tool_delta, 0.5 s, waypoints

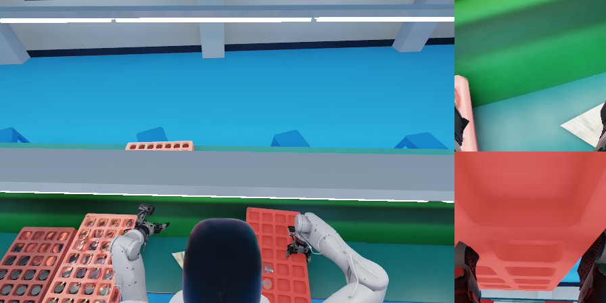R 336 1213 388, -6 96 -28, 99 2 -13, 96. L -368 1067 529, 22 58 78, 96 2 -29, 121. Camera 1315, -1 73 68, 100 1 0

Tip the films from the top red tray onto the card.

R494499481500500500459
